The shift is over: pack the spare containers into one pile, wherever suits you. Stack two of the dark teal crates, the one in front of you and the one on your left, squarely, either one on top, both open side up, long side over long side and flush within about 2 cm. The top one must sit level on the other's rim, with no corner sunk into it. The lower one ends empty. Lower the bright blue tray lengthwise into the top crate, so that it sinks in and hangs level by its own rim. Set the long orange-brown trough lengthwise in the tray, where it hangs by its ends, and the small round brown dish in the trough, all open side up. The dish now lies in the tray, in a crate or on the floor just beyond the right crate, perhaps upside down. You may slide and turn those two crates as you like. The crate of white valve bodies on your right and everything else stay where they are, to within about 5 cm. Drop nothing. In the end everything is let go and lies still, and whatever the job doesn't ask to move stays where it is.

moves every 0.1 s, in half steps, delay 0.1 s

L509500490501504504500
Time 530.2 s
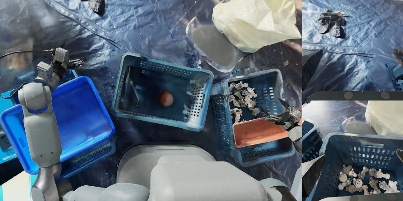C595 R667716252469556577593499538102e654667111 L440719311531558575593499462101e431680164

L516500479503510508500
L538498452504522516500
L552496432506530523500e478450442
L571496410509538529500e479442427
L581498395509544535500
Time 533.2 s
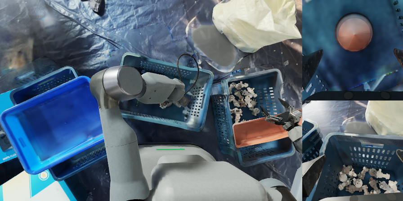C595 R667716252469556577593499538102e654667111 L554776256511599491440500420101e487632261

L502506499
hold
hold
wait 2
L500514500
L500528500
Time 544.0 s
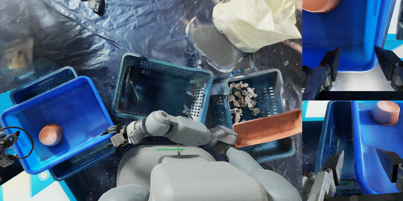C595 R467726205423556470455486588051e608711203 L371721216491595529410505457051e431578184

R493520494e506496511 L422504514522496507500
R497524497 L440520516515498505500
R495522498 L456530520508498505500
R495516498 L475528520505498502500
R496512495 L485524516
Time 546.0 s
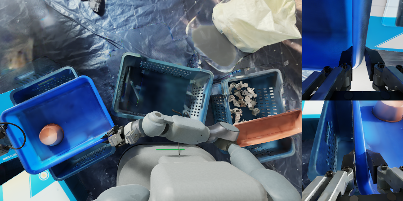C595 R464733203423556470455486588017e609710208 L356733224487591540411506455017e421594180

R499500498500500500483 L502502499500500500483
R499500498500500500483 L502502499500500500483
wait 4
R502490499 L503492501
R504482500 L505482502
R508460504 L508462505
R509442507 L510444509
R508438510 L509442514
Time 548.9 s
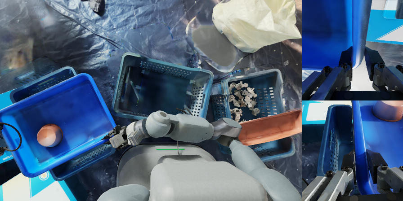C595 R467720205423556470455486588017e612707212 L359721225486591540411506455017e427583181

R527502509500506500490 L532500529500506500490
R539502513497508499490 L545502541500508500490
R554502520497510499490e559496491 L562502558500510500490
R562504524499512498490e570494487 L574502568500512500490
R569504526499512498490 L584500576499514498490
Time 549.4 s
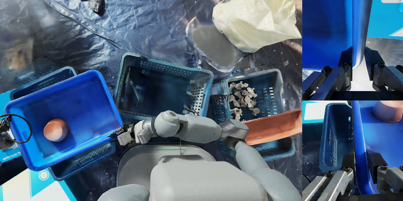C595 R477720209421556476462486592017e622707210 L371721238489590541408506462017e428581182

R569504526499512498490 L585500575499514498490
R570504527500514500490 L588502576502514499490
R571504525500514500490 L588502576500514500490
R570504523497514499490 L591502573499514498490
R570502523499514498490 L591500573500514500490
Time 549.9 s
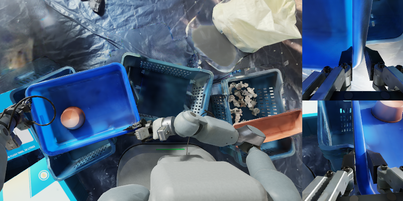C595 R494720216418555485473486595017e640705202 L393721257494591542404506473017e430579185

R572504520499514498490 L594500570500514500490e505498526
R573506518499512498490 L597500566499516498490e506500528
R575506513497512499490 L599502561499516498490
R576506510497514499490e566472435 L603502558500514500490
R577504506499514498490e564468431 L606502555500514500490
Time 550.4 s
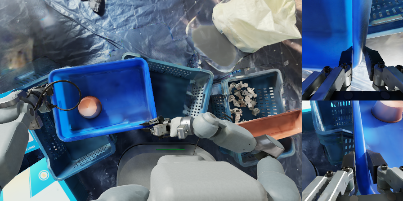C595 R513720221417555495485486598017e657698190 L416721274499591542401506485017e431579191

R578506503499514498490 L607504552499514498490
R578506499497514499490 L608504545499514498490
R580506496497514499490 L612504542501516497490
R580506492499514498490 L612502537501516497490
R582506491499512496490 L612502533499514498490
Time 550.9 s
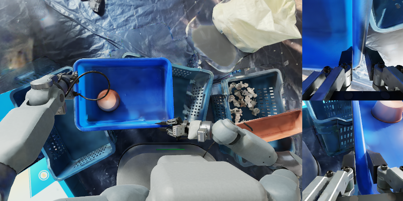C595 R532720222416555506497486599017e674683174 L443721286504590543400506497017e431582198

R582506487499512496490 L615504528498514501490
R584508486499514496490 L617502527500514500490
R583510482499512496490 L617504523499516498490
R583510482499512496490 L616504521499516498490
R583510482499512496490e544340516 L617504523500514500490
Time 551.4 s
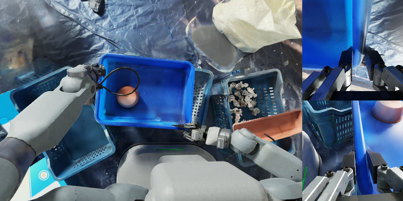C595 R552719219418554516509486599017e688654167 L471720293509591541401506509017e436583211

R581510483497512497490e532326557 L616504521500514500490e534510562
R575522485497510497490 L609514517499514498490e534516562
R573532484498510494490 L604524515499512498490
R548558486498506494490 L566550505497508499490
R526580490e502564459 L532572499
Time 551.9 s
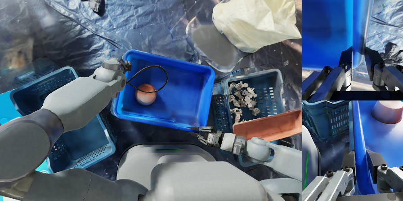C595 R567723217420555523518486597018e694627174 L495725299513590541402506518017e445587227

R513584495 L509580495
R511580500 L506572498
R511560500e487566443 L506552498
R511542500e489544453 L505534496
R511524500 L508516499
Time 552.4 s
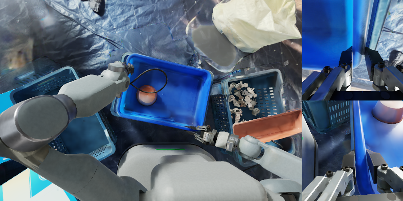C595 R568738216419555523518486597018e692642164 L495740299513591540402506518017e448595236

R510516498 L508506497
R510510498 L506502498
R510510498 L506500498
R508510499 L506500498
R508510499 L506500498
R508508499 L504500499
R506506498
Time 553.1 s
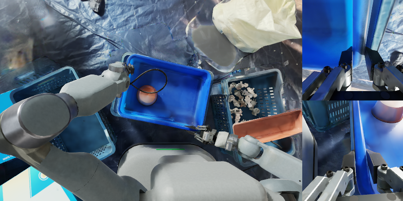C595 R569739216420555523519486597018e692644162 L496741298513591540402506518017e449596237

R502504499
hold
hold
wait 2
R500508500 L500510500
R500518500 L500518500
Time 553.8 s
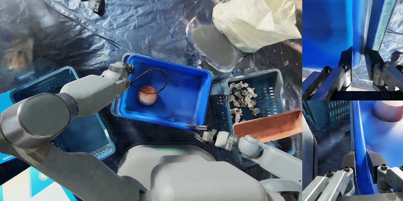C595 R569741216420556523518486597017e691645161 L496741298513591540402506519017e449597237

R499522498 L500522500
R500520500 L501522502
R502512506 L500514504
R504502511 L499504509
R509498524501498502490 L500500517500498500490
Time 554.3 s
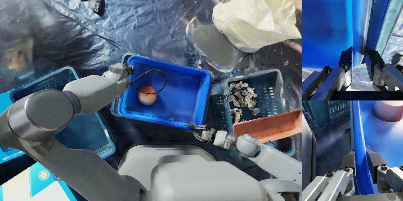C595 R570745217420556522518487597017e690650159 L497745299514591540402507519017e450600239

R513498536500494500490 L498500524501494502490
R516498554 L499498539503494501490
R520498571504496500490 L500498551503494501490
R519496587 L503496571
R519496597 L506496585
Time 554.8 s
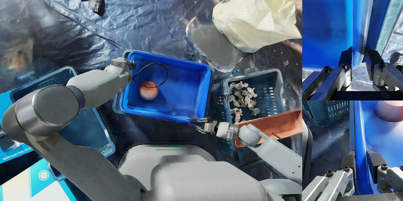C595 R573745228419556517512488599018e688656161 L498746307512591539401507515017e453602243

R512494596504504500490 L509494595503502501490
R507494589504508500490e476558505 L512496596503504501490
R499492577503512501490e477552500 L518496596502506499490
R496492570503514501490 L520496595502508499490
R493492562503514501490 L526496593503512501490
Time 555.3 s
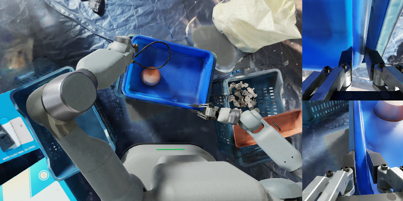C595 R574745246420557522518488598018e684668162 L502746329514591538402507520017e463607250

R491492557503516501490 L530494591503514501490
R487492552503518501490 L533494588503514501490
R485492546503518501490 L535496587503514501490
R483492540503518501490 L539496583502516499490
R482490539503518501490 L540496579502516499490
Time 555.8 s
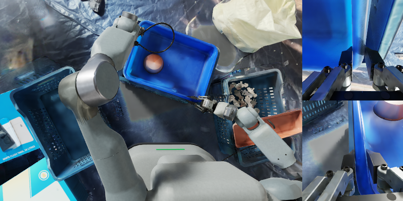C595 R572746257425557534533488594017e680675162 L512746349520591536406507534017e475616257

R484490532503516501490 L533496565503512501490
R486490526503512501490 L529494555504510500490
R489492517503508501490 L518496538502506499490
R492492512503506501490e488514492 L512496526502504499490
R493492505 L503498514
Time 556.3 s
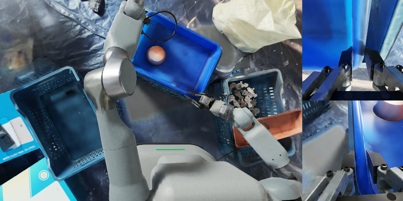C595 R570745262429557541542487590017e677680161 L519746359524591535410507543017e485624260

R494492502 L499498509
R497492503 L498496505
R497492503 L498496505
R497492503 L496496506
R497492503 L496496506
R497494503 L498496505
R497496503 L498496505
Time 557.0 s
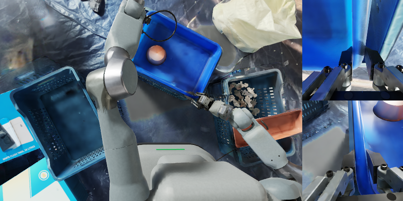C595 R569745262429557542542487590017e676681160 L519746359524591535410507543017e486625261

R498496501 L498498505
L499498503
hold
hold
hold
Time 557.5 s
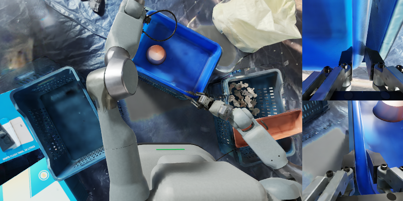C595 R569744262429556542543487590017e675681160 L519745360524591535410507543017e486625261

R496504501 L492502503
R491506505500498500490 L484504504500498500490
R491506505 L484504502
R494506502 L487506499
R497506499500498500524 L492506496498498501517
R499506498500498500524 L495506498498500501517
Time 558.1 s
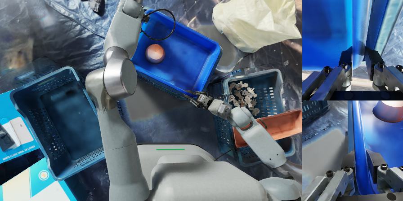C595 R567744264428555542541486590020e675682161 L517745361523590536409507542018e485626261

R503510497497500499519 L496508495498500501514
R505514496497500497506 L497512491
R505514496 L498514488
R504510499 L498514488
R502506499 L498510490
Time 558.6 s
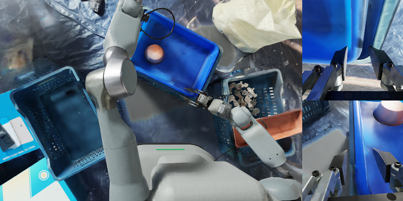C595 R567745263428555541541486590040e675682162 L516745361523590536409507542032e485626261

L500506494
L499502496
R507490495 L499494498
R512476493 L499488498
R525444487 L501468502
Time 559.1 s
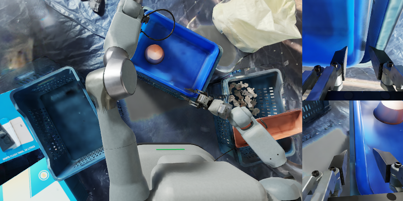C595 R568743263428556541541487590040e677679162 L517745360523591535410507542032e485624260

R535420480503498497500 L499454503
R537426484514486480505 L504440494500496500500
R532442488523474464505 L508434482498494501500
R524452491528470460500 L521454454492486503540
R521456494528470460500e526448529 L527480430489476504540
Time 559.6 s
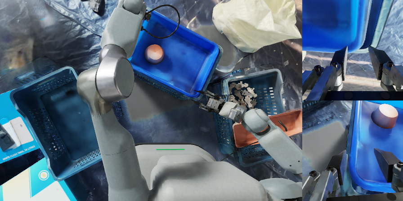C595 R578729259436566539522467592044e687659164 L517732357519592535406506535044e482614259

R534458483525470459500e528422524 L536498414486474503540e482460487
R549456476525472457500 L536500412486476503538e487468488
R577466450515482465500 L537498416486476503526
R596472430505492475500 L534496419487474505514
R624492409494500479500e418148579 L534496419487474505500
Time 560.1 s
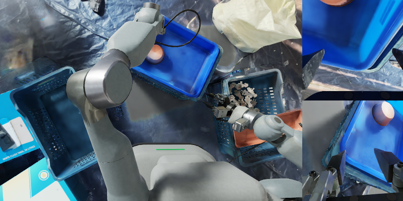C595 R591720252450576541493449586044e690621174 L524733335507596526400505508100e480605256

R642498398488510485500e397238521 L534496419489476504500
R639502410486518492500 L529498428489478504500e492496496
R618502416485520499500 L526498433489480504500e489506500
R620502421485520499500 L525500446492482501500
R623502423487518499500 L522500456494488502500
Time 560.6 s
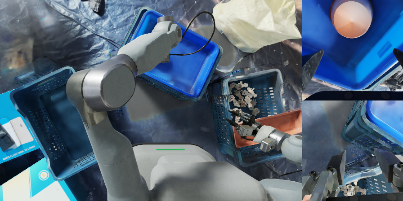C595 R622719230457582537501460592044e673572180 L531733318499599517401501487100e481602255

R623502423489518498500 L513498472496492501500
R623502423487518499500 L511496483498496501500e487512500
R621502423487518499500 L502496495e481516501
R623502423488518496500 L505500496
R608500430489516498500
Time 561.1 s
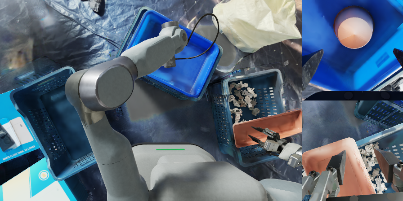C595 R651719210462586533515470594044e667565180 L532733313497599515401499483100e480603256

R594500442489514498500
R565500461493510498500
R540500475496506500500e506504483 Le485516501
R517500487e504502482 Le485516501
R507500502 L504502499
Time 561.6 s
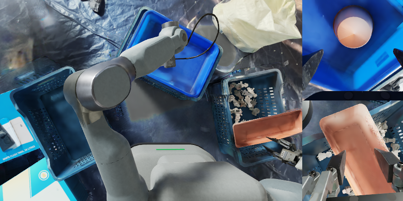C595 R665719200464588531522476595044e667566179 L532733313497599515401499483100e478605256

hold
hold
hold
R515508499502494499500 L501506502
R529516498503488497500 L499514503
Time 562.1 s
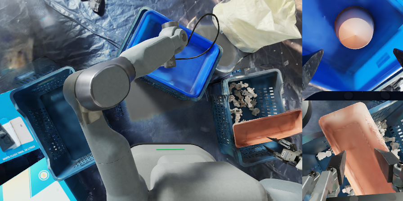C595 R666719200464588530520476595044e669567177 L533733313497599515401499483100e478606256

R550524496504484494500 L500526504
R562530494504480492500 L501536508
R554526497502484495500 L500532506e498536507
R553526499502484495500 L498536507e496540508
R561530497504478494500 L501542508
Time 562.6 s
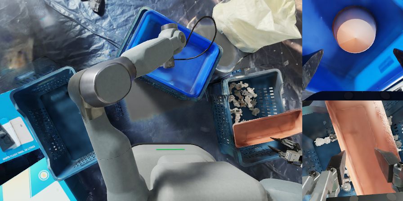C595 R678726198463589526503473596044e676575174 L533740315497599515401499483100e479612258

R553524499504484494500 L500536506
R556526501504484494500 L500534506
R558532496502478495500 L499536509
R551526498502486495500 L498532505e497536503
R533532507504490494500 L498530505e494538502
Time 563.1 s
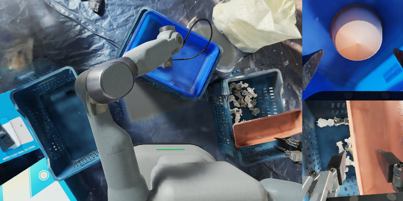C595 R691734196463590522486471595044e682585173 L533750316496599515401499484100e480619259

R516542509503490497500e520536518 L501530504
R507534508502494499500e515528524 L499524503
R501528504 L500520504
R495526504 L500518504
R489524506 L499518503
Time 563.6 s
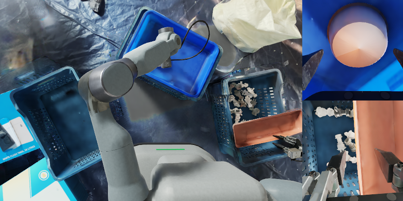C595 R692742198463590521481470594044e686591175 L533755317497599515402500483100e480625260

R493518505 L499514503e496522500
R495512504e502506516 L498510501e493520498
R497510503e503504518 L499508498
R496510501 L498506501
R494510502 L497506503
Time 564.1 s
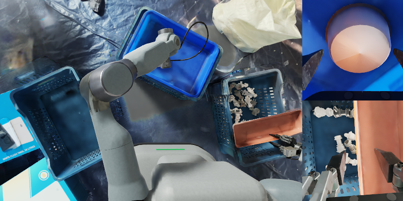C595 R691746199463590521481470594044e687594177 L533758317497599515401499483100e480628260

R495510504 L499506503
R495512504 L501506502
R497508503
R498502501500500500460 L500502500500500500460
R500500500499500498460e498498511 L500500500500500500460
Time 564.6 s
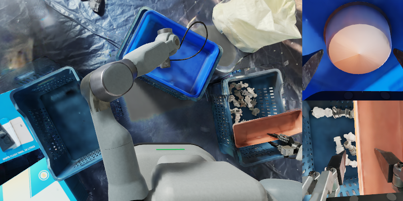C595 R690748199463590521481470593033e687596177 L532759318497599515402499483092e481629260

R500500500499500498467e498498511 L500500500500500500460
R498498501500500500487 L500500500500500500460
L500500500500500500460
hold
hold
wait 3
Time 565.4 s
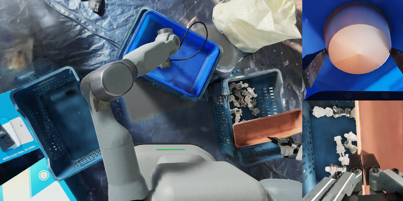C595 R690748199463591521481471594003e687594178 L533759318497599515402499483092e480628260

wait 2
R501488502 L500490500
R500476500 L500482500
R498444505 L500454500
R493420509498502501497 L501432502
R478430555500512500497e462436535 L502412506
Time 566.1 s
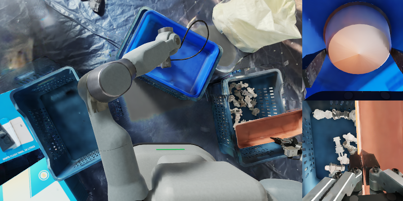C595 R690737200464591521481471594003e683588181 L532751317496599515402499482092e478624259

R456454595501518502497e464450546 L503402503
R437478617499520503497 L501396502
R437490624498522501497 L499398503
R431494626501520502497 L477410496497494499490
R433494625501520502497 L460420489496486500490
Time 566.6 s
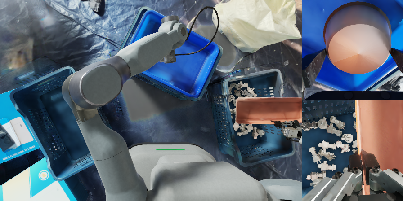C595 R678730231470591529503470595003e676578190 L531728317497599513402499481092e472611255

R428494623501520502497e499504509 L439440486494482500490
R424494622501518502497e506510504 L434454484493480498490
R407492618501518504497 L425464483491480499490
R399492612501518502497 L425466481491480499490
R384496596501514502497 L425466481492478501490
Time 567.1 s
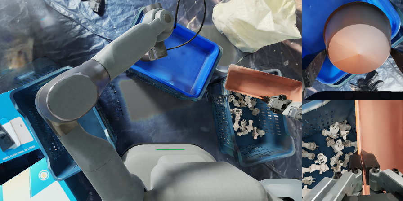C595 R660729262477591534523471593003e676581196 L513716312496600505407498463092e460604248

R377496588501512504497 L424466479492478501490
R368496575501510504497e515544535 L425466481493478498490
R362496566501508502497e510546545 L425466481491478499490
R353496552501506504497 L425466481492478501490
R352496544501504504497 L424466484494478500490e477470468
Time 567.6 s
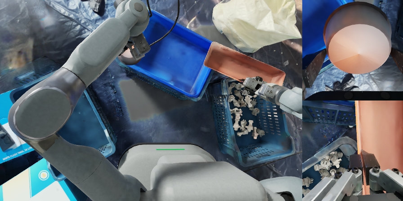C595 R629728281481591538534470589003e676589208 L494708306496600495416494446092e450601240

R351500534501504502497 L424466484491476499490e482466468
R352500532501502502497 L420466485492478501490
R350502528499502503497e437526600 L427470487494480500490
R354502533500504500497 L438472487494482500490
R354498539501502502497 L459480492496488500490e505468485
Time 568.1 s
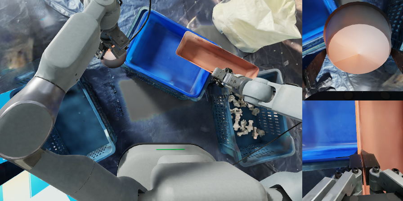C595 R593729289484591538540471587003e661594232 L476701301498599486427489432092e445596233

R356498538501502502497 L473486497500492500490e516462492
R360498541503506501497e380508579 L481492501
R357496540503506501497e370504570 L494496500
R370506542
R381518542503504501497 Le518478504
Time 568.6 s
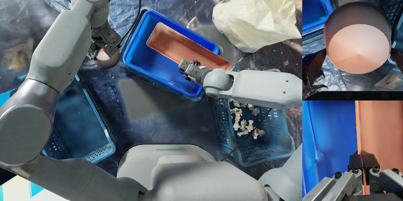C595 R557729297484591539543471585003e635599251 L473700300498599486430489430092e446592231

R425546528 Le523474504
R460564519 L496498500
R495560508
R502544506
R505520509 Le517484505
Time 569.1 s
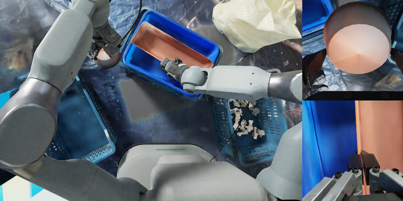C595 R546742300484591539545471585003e622609258 L473699300498599486430489430092e448589232

R505506507 Le517484505
R503500508 L496498501
R503498508
R503498508
R502498506
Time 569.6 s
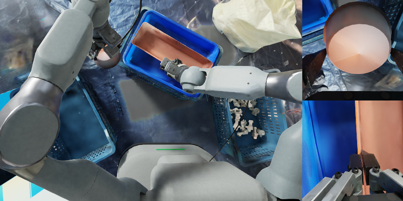C595 R546743300485591539545471585003e621610258 L473700300498599486430489430092e449588232

R502500506
hold
hold
hold
hold
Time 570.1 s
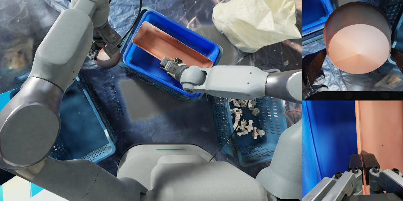C595 R546743301485591540545471584003e621611259 L473699300498599486430489430092e450587232

R500508500
R500516500
R501520497
R499514498
R500512500e508522504
R500512500501500497497e510526503
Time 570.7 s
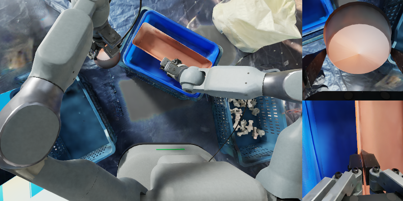C595 R546746301485590540544470584003e621613259 L473699300498599486430489430092e450587232

R499512498
R496506500
R499504503
R496504501
R497504499
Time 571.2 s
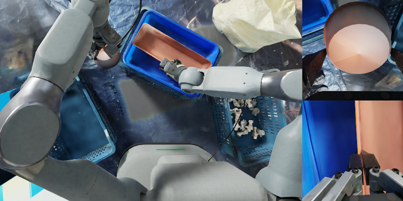C595 R547748301486591540545470584003e622616259 L473699300498599486430489430092e450587232

hold
hold
hold
R498500501500500500528
R498500501500500500528
R500500500500500500521
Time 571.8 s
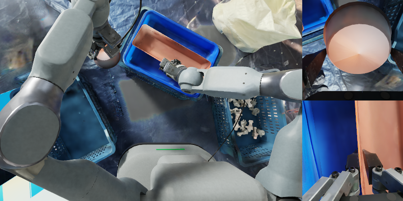C595 R546748301486591540545470584025e622617260 L473699300498599486430489430092e450587232

R499500498500500500505
hold
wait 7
R500490496 L513496500498498494490
R503480490 L525492499498496488490
R509452484 L551484500495492476490
